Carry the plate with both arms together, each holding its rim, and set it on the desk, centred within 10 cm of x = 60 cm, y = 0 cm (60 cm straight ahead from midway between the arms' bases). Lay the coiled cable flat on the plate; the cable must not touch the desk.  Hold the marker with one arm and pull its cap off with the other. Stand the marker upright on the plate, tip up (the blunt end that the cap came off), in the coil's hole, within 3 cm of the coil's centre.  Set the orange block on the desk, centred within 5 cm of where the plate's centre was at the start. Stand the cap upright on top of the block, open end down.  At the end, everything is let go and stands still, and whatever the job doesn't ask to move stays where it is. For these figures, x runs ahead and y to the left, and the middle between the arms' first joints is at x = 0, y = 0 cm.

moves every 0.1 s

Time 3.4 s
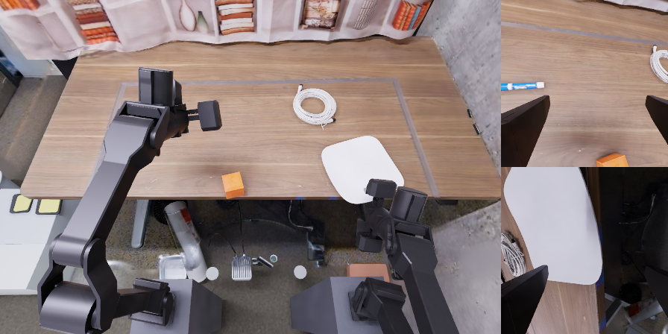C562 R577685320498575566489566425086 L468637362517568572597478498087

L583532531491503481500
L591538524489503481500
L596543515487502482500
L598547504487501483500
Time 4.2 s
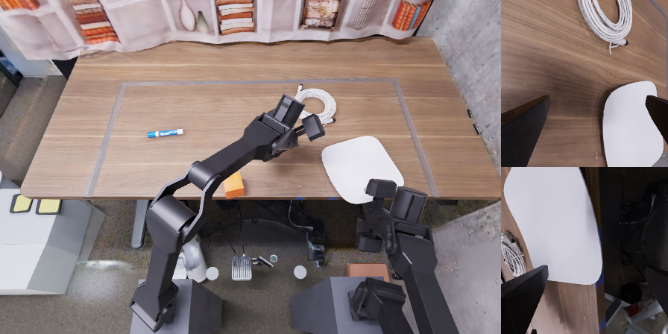C562 R577685320498575566489566425086 L539675365549573547579440510087

L556538476489501493500
L541529480492500495500
L524518487496500498500
L509507495
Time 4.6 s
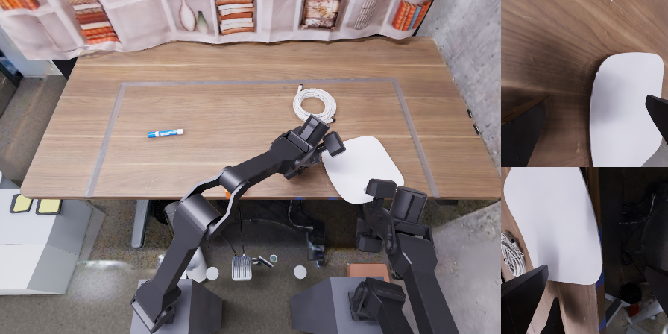C562 R577685320498575566489566425086 L553686358554574539576437516087

hold
hold
hold
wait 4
R500503503500500500460 L502503502500500500460
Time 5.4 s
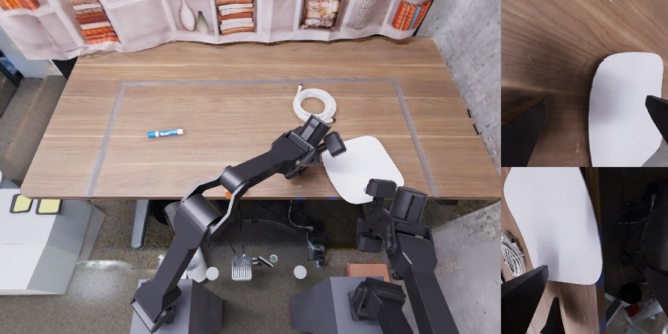C562 R577686320498575566489566425079 L554686358554574540576437516079

R500506505500499500460 L504505504500500500460
R500507504500500500460 L505506504500500500460
R500507503500500500473 L504505503500500499473
R500507504500500500494 L504506502500500500494
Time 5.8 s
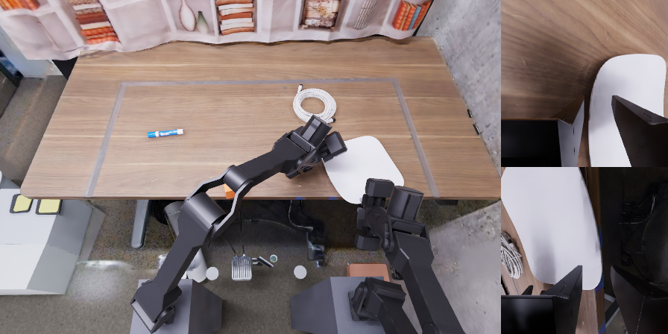C562 R577688322498575566490566425023 L555688360554574540576437515023

R500506504 L503505502
R500505503 L503504503
R500504502 L502504502
R500505502 L503504501
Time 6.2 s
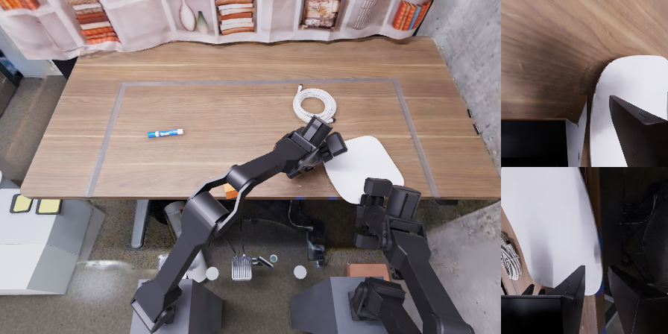C562 R577690323498575566490566425020 L556689361554574540576437516020

R500505502 L502504501
R501504502 L502505501
R500504503 L502505502
R500503503 L502504501
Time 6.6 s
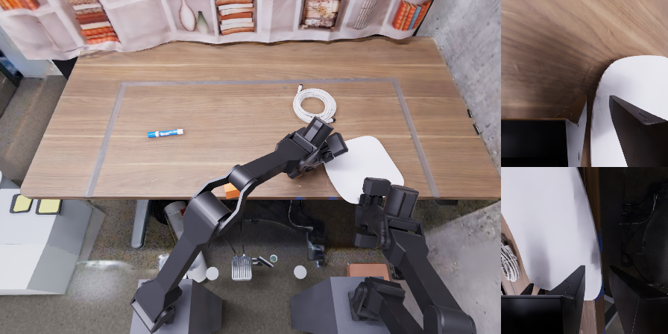C562 R577691324498575566490566425020 L557691361554574540576437515020

R500504501 L501503501
R500503502 L502503501
R501504502 L502504502
R501504502 L502505502
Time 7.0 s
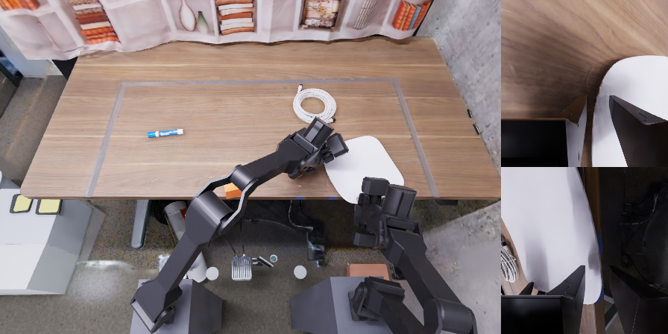C562 R577693325498575566490566425020 L558692362554574540576437515020

R500504502 L502504501
R499504501 L502504501
R500502501 L501501500
hold
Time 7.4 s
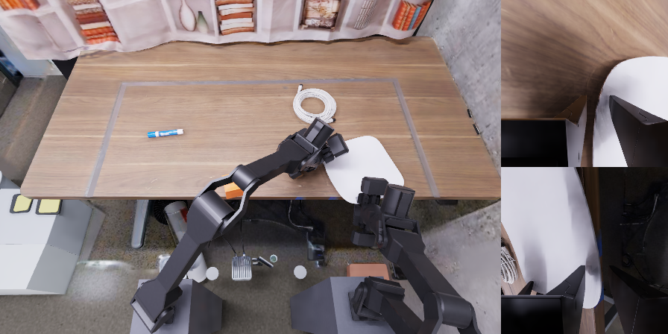C562 R577694326498575566490566425020 L558693362554574540576437515020

hold
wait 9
R499500501500500500495 L500500500500500500495
R500500500500500500495 L500500500500500500495
R500500500500500500491 L501500500500500500490
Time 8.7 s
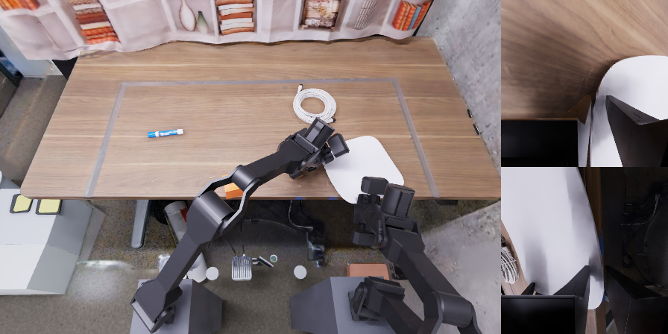C562 R578694326498575567490566426013 L558693362554574540576437515013

R500501499500500500494 L500501500500500500493
R500500500500500500493 L500501500500500500495
R500501499500500500495 L500502500500500500495
R499501499500500500495 L500502500500500500495
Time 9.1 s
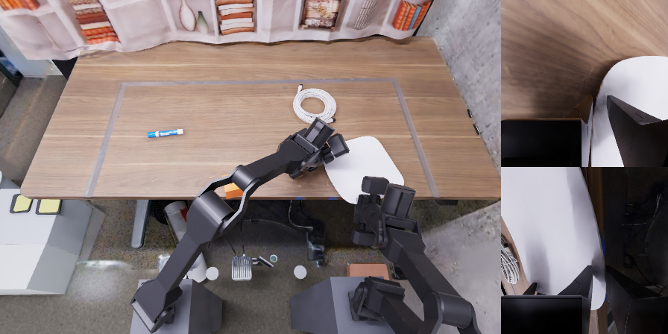C562 R578693326498574567490567426008 L558693362554574540576437515011

R499502499499500500495 L500500500500500500495
R500501499499500500505 L499501501500499500505
R500495499503500500500 L500494500501500497500
R500489500506500499500 L500488499502502494500
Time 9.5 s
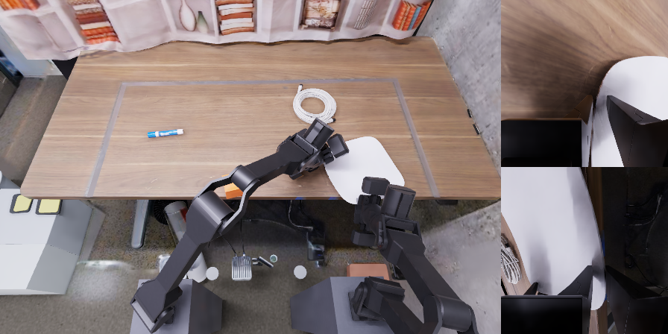C562 R578692326499573569490568427008 L558692362556573540575435515011

R500486500507501499500 L501484500503502492500
R500483501508500499500 L500482502504502491500
R500483501508500500500 L501481501504502491505
R500483501508500500500 L500481500504502491500
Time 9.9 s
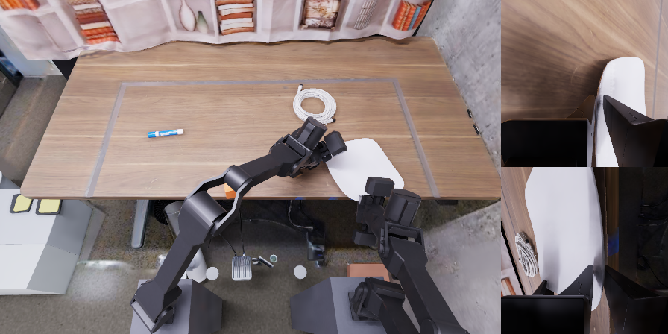C562 R578687326500566575490575435007 L559687362564565541567427510007

R500483501509501499500 L501481500504501491505
R500483501509501499500 L500482501504501491500
R499483501508500499500 L501482500504502491505
R500482501508500499500 L501481501504502491500
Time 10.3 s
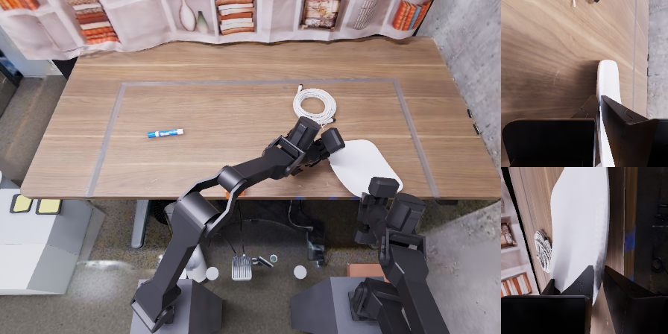C562 R578681326501558582490581443007 L559681362572555543559419505003

R500483501508500500505 L500481501504502492505
R499482501509500500500 L501481500504502492500
R500482501509500499500 L500481500504502491500
R500482501509501499500 L500480501504502491500
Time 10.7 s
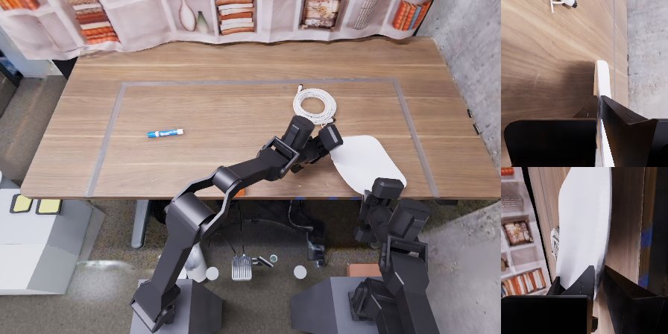C562 R578676326501549587490587451005 L559675362578544543549413500002

R500481501509501499500 L500480501504502491500
R500481501509500499505 L501481500504502491500
R500481501509500499500 L501482499504502491500
R500482501508501499500 L500480500504502491500
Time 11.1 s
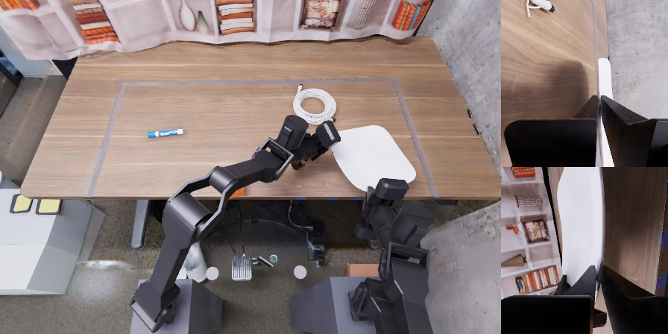C562 R578670326503540592490591461003 L559670362584533543539408495002

R500481500509501499505 L500480500504502491500
R501480500509500499500 L500480499504502491500
R501487500506500500500 L501487499503502495500
R500493501 L500492500
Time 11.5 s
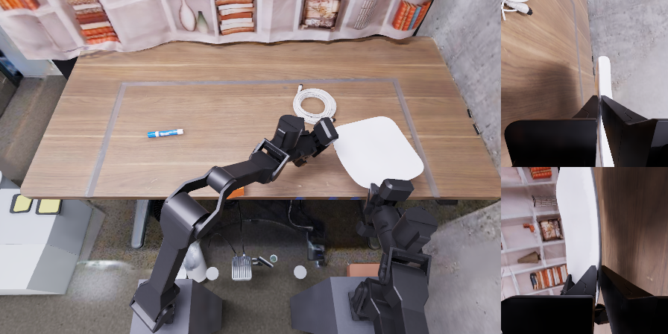C562 R578666327503532595490594468002 L559665362587524543531405490002

R499496501 L500496500
R500495501 L500495500
R500495501 L501495500
R500496501 L501495500
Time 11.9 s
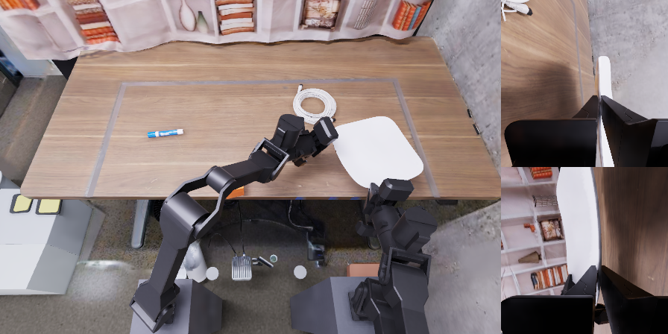C562 R578665327503532595490594469002 L559664363587524542531405490002

R500497500 L501497500
L500498500
R500498500
hold
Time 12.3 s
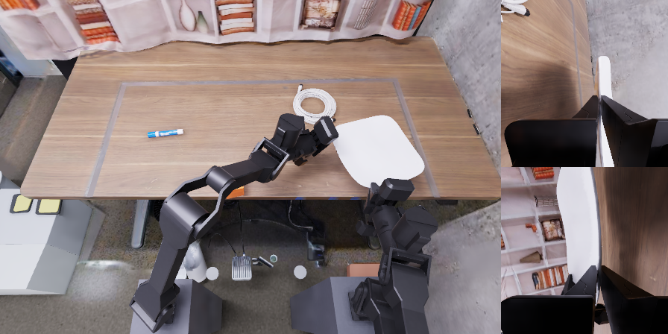C562 R578665327503531595490595469002 L559664363587524543530405490002

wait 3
R496500503500499500500 L494500501500499500500
R492499505500498500500 L488499503500497500500
R489499506500496500500 L486501503499497500500
R490500506500497500500 L486501504500497500500
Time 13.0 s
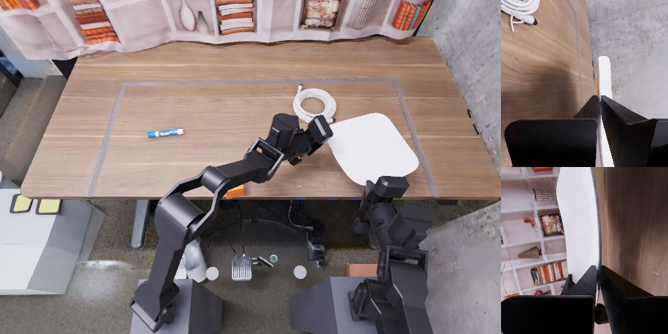C562 R574664328500531595491595469002 L555664364586524545531405491002

R494500503 L491500502
R493500504500498500500 L491501502500498500500
R491500505500497500500 L489500502500497500500
R489500506500497500500 L485500504500497500500
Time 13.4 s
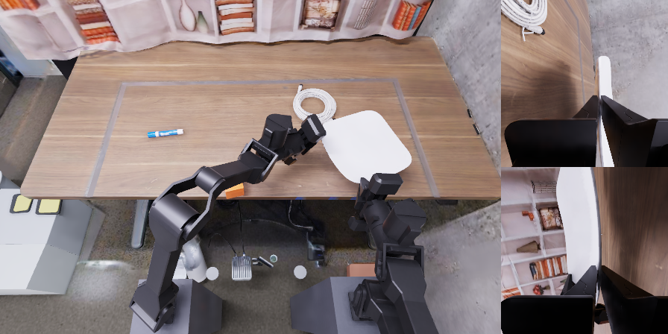C562 R571664330497531595492595469002 L550663365584524548531405491002

R489500506500497500500 L485501504499497500500
R494500503 L491501502
R494500504500498500500 L492500502500498499500
R492501505500498500500 L489500503500497499500
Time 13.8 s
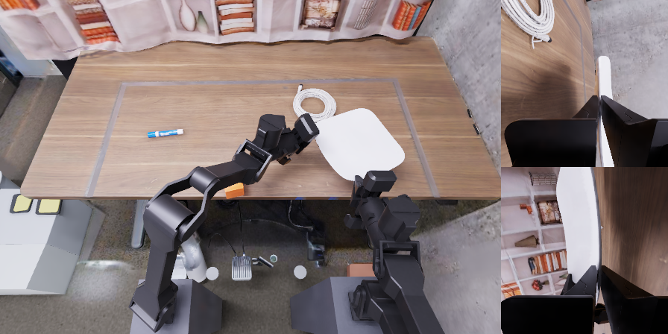C562 R568664332494531595493595468002 L546664366583523551531405493002

R489500506500497500500 L486501503500497500500
R490500506500497500500 L486501504500497500500
R490500506500497500500 L486500504500497500500
R490499506500497500500 L486500504500497500500
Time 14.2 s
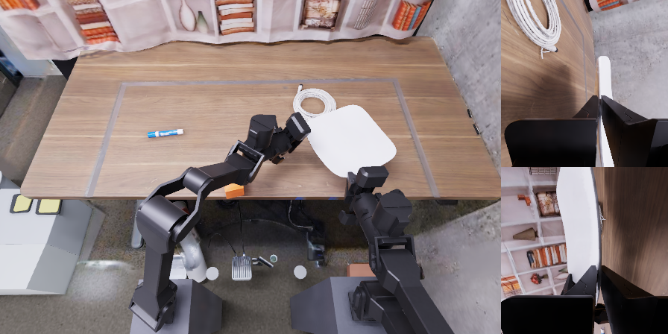C562 R564664334490531594495595468002 L540663367581523555531405494002

R489500506500497500500 L486501504500497500500
R489501506499497500500 L486501503500497500500
R489500507500497500500 L485500503500496500500
R490499507500497500500 L486500504500496500500
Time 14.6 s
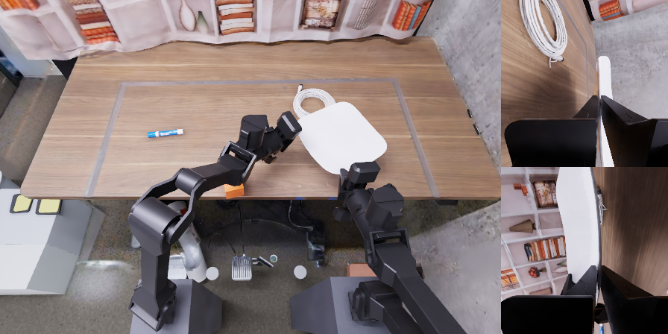C562 R559664337485531594496595468002 L534663369578523558532405495002

R490501507500497500500 L486500504500497500500
R489500506500497500500 L486500503499497500500
R490500506500497500500 L486501503499497500500
R489500507500497500500 L486502504500497500500
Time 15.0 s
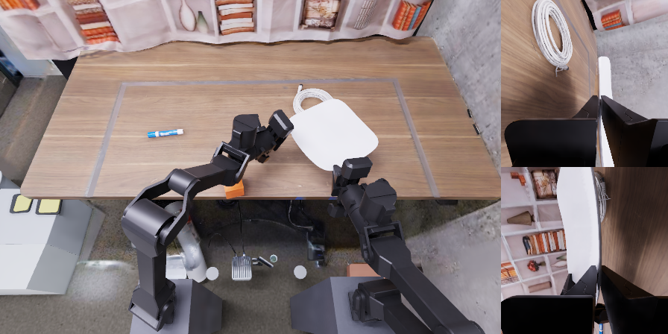C562 R555664339481531593497595468002 L529663370575524562532405497002

R489500507500497500500 L486501503500497500500
R489500506500497500500 L486500503500497500500
R490500506500497500500 L486500503500497500500
R489500507500497500500 L486501504500497500500
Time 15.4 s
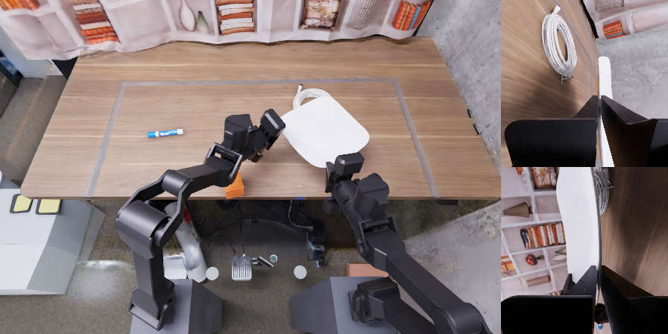C562 R550664342477531592499595468002 L523663371572523565532405498002

R489501507500497500500 L486500504500497500500
R490500506500497500500 L487501504500497500500
R490502506499497499500 L487501503500497500500
R489502507499497499500 L485502504499496500500
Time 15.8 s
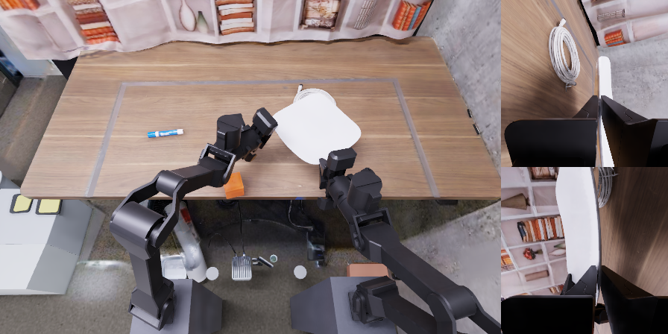C562 R546665345473532591500594467002 L517663373569523568532405499002

R489501507500497500500 L485502504499496500500
R490502506500497500500 L487502504500497500500
R490503506500497500500 L488503503500497499500
R490503507500497500500 L486502503500497499500
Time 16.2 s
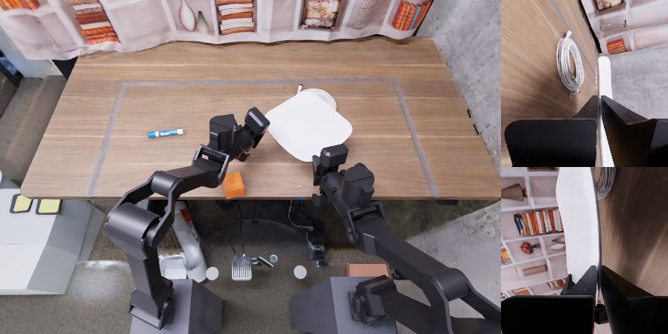C562 R542665347469532590502595467002 L512664374566523571532405501002

R489503507500496500500 L485504504500497500500
R490503507500496500500 L487502504500497500500
R490503507500497500500 L489503503500497500500
R489505506500497500500 L487504504500497500500
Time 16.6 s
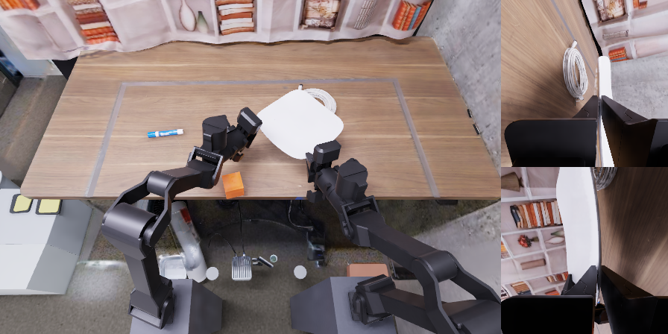C562 R537666350465531588503595468002 L506665375563523574532405503002

R488505507500497499500 L486503504500497500500
R490504506500497499500 L487504503500497500500
R490503507500497500500 L488504503500497500500
R490504507499497500500 L487504504500497500500
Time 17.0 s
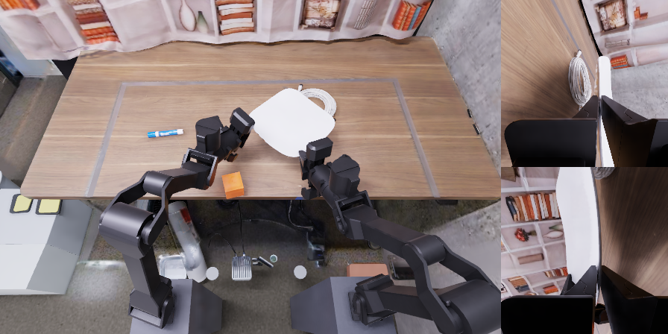C562 R533668353461531587505595468002 L501667377560523577532405504002

R489504508500497500500 L486504504500496500500
R490504506500497500500 L488504503500497500500
R490504506500497500500 L488505504499497500500
R489503508500497499500 L487504504500497500500
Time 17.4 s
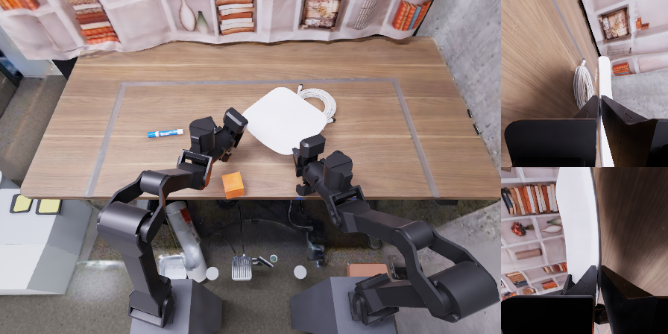C562 R529669355458531585506595468002 L496668378557523579532405505002

R488505508500496499500 L486504504500496500500
R490505506500497500500 L488503503
R490503506500497500500 L489504504500497499500
R489504507500497500500 L487503504500497499500
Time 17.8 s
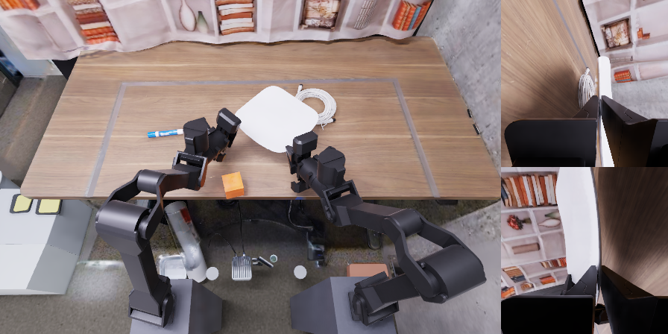C562 R525671358454531583507595468002 L491669379553523582531405506002

R488505508499496500500 L485504504500496500500
R490505506499497500500 L488504504499497500500
R490504507500497499500 L488504504500497500500
R490505507500497499500 L487504504500497500500
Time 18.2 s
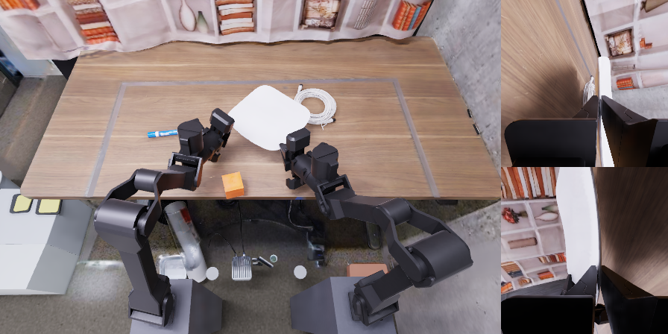C562 R520672361451532581509594468002 L485671381549523584531405508002

R488504508500497500500 L486504504500497500500
R491504507500497500500 L489503504500497500500
R490503507500497500500 L488503504500497500500
R489505507499497500500 L487505504500497500500
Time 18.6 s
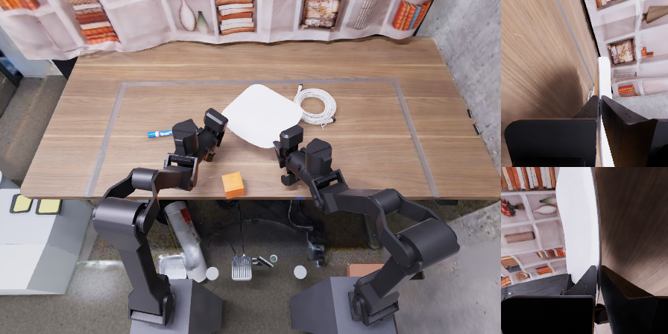C562 R516674364447531579510595469002 L480672382546523586531405509002

R488504508500496500500 L486504504500496500500
R491505506 L489503503500497500500
R491506506499497499500 L490506503498497500500
R490508506498497498500 L488507504497497501500
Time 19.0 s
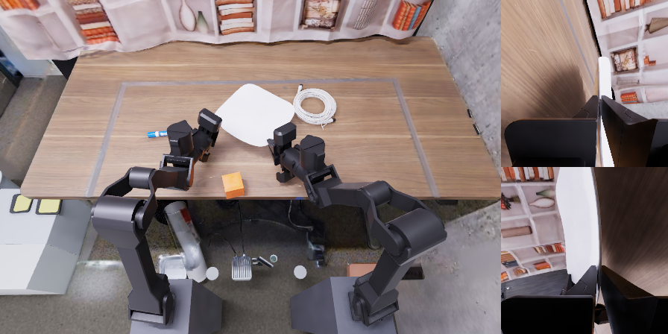C562 R512675367444532576512594469002 L475674383542525587531406512002

R491508506497497498500 L490506504498497501500
R494511505494498496500 L493510503494496503500
R496513504492498494500 L495513502490496505500
R498511501493499495500 L498509501492497505500
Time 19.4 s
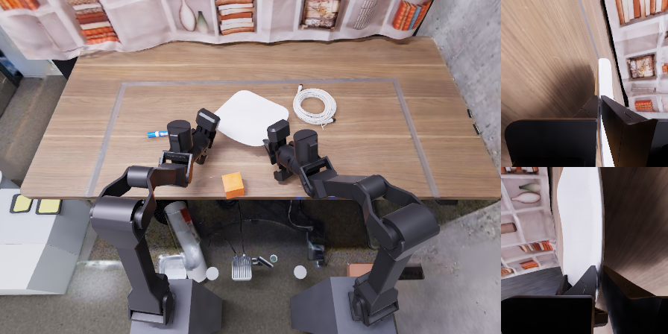C562 R509679368443541571518591462003 L472679384536535586534409523002

R499512499493499495500 L499509501492498505500
R500513500492499494500 L500510501491498505500
R500514500492499494500 L500510501491498505500
R500514499493500494500 L500510500492498505500
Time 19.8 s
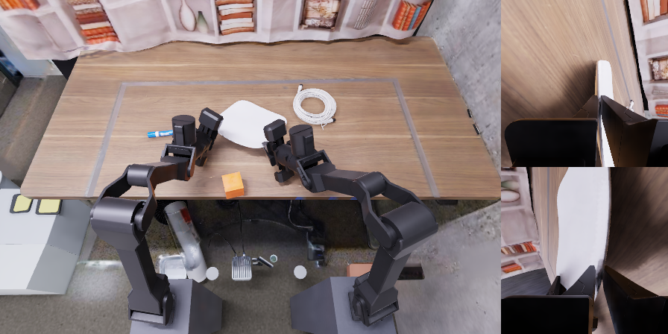C562 R509683368446551566524585454004 L472683384531548582540415535002

R501513499493500494500 L500508501493498504500
R500513499493499495500 L501509500493498504500
R501513499493500496500 L501508500493498503500
R500512498494500496500 L500507500494498503500
